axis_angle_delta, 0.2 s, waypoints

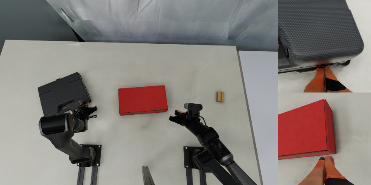R 214 -171 165, 56 34 -76, 3 -92 -39, 0. L 275 350 14, 69 8 -72, 28 -95 16, 0. Camera 60 22 971, 31 0 -95, 2 -100 0

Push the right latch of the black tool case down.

right position: 0.0 0.0 0.0; rotation: 0.63 0.06 -0.77 0.1
left position: -0.8 -0.2 0.4; rotation: 0.38 -0.85 0.36 0.5
